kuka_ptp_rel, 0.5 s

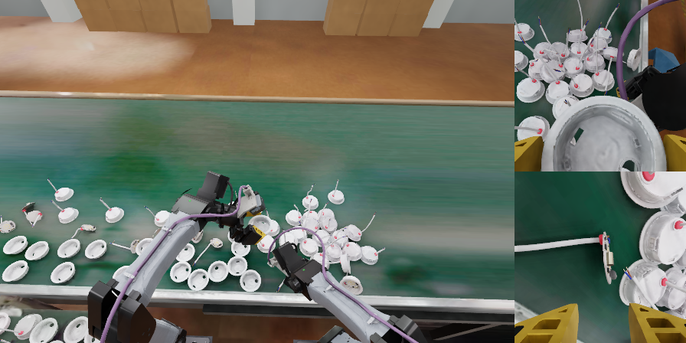R joints 34 70 36 -39 23 -26, 228 -156 78, 45 -18 -88, 72 -51 47, 30. L joints -21 86 80 -50 49 38, 287 -11 282, 8 -84 -54, -97 -18 13, 73. Camera -72 -12 902, 68 2 -74, 3 -100 1

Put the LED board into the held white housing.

R: PTP_REL {A1 -0.84, A2 3.54, A3 -3.24, A4 7.91, A5 1.12, A6 -5.73}
R: GRIP(30.0)
L: GRIP(59.7)
